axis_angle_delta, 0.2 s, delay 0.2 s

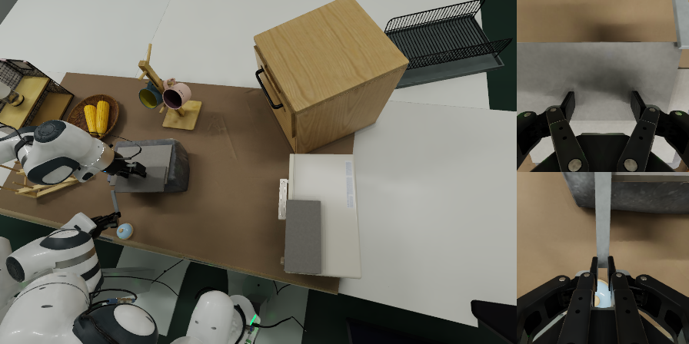R 269 102 93, 52 9 -85, 19 -98 1, 14. L 427 49 137, 0 0 -100, -18 98 -1, 71. Camera 255 -583 921, 30 20 -93, 20 -97 -15

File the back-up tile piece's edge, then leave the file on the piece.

right position: 1.4 -3.4 0.3; rotation: 0.00 0.99 -0.11 2.8; gripper: 0.0
left position: 0.0 0.0 -0.3; rotation: 0.82 0.56 0.08 0.3; gripper: 7.0
